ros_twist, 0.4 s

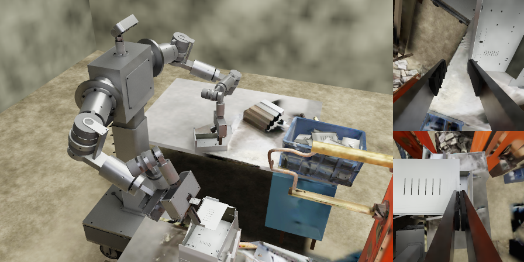R 550 -606 377, 47 -3 -88, -7 -100 0, 2. L 383 257 107, 2 -1 -100, -48 88 -1, 34. Camera 864 -1474 1404, -28 78 -56, 94 34 0

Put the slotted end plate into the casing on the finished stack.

right_twist: {linear: {x: 0.000, y: 0.000, z: 0.000}, angular: {x: 0.00, y: 0.00, z: 0.00}}
right_gripper: {position: 0.000}
left_twist: {linear: {x: -0.037, y: 0.056, z: -0.044}, angular: {x: 0.01, y: 0.03, z: -0.15}}
left_gripper: {position: 0.034}
